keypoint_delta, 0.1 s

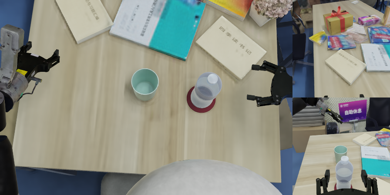R 261 835 248, -94 26 22, 22 -1 97, 69. L -278 910 360, 21 58 79, 96 4 -29, 69. Camera 1088, 0 97 25, 100 0 0

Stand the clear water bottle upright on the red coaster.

done
